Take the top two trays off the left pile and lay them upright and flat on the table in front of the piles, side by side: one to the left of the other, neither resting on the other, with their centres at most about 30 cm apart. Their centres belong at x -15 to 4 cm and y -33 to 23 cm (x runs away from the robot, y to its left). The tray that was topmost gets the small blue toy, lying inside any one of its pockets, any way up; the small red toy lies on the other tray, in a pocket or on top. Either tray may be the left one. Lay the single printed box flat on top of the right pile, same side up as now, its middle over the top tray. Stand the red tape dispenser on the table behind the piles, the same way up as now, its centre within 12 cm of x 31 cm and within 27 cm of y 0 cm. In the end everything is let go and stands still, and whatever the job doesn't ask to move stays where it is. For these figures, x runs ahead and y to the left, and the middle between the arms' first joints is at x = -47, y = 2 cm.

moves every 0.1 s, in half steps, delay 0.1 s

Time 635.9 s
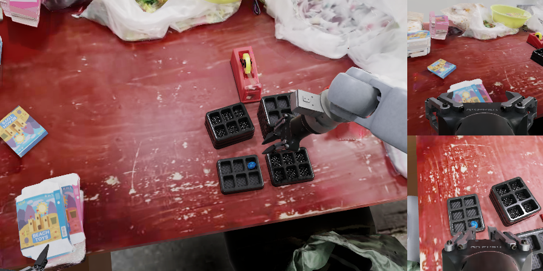C565 R540734352453588505509499600024e631638286 L412708290509556582599501488102e434663142

R611458572504548504508e539494440
R615482573504550504512
R619492575504550504509
R617506577504548504512
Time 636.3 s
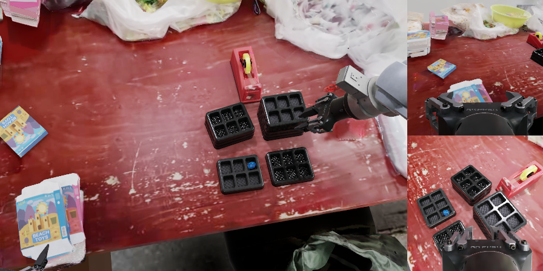C565 R561727367455586523542498591036e638636275 L412708290509556582599501488102e434663142

R616514581504548504509
R610528582502550504512
R608538586502550502509
R587556588502548502506
